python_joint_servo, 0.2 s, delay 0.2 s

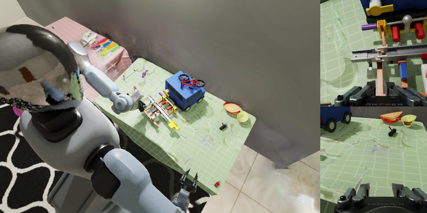R joints -30 5 -81 109 53 44 33, 300 -355 71, 85 20 -49, 24 -97 3, 38. L joints -7 -49 79 -118 -107 7 -77, 428 125 93, 57 8 -82, -19 -96 -23, 16. Camera -15 -393 1122, 41 36 -84, 67 -75 0
right.servo_j([-0.527, 0.094, -1.418, 1.905, 0.919, 0.762, 0.582])
right.gripper.move(0.038)
left.servo_j([-0.119, -0.854, 1.375, -2.056, -1.868, 0.115, -1.337])
left.gripper.move(0.016)

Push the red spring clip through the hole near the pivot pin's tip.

right.servo_j([-1.359, 0.118, -0.604, 1.853, 0.945, 0.813, 0.586])
right.gripper.move(0.040)
left.servo_j([-0.133, -0.859, 1.388, -2.055, -1.872, 0.109, -1.336])
left.gripper.move(0.014)
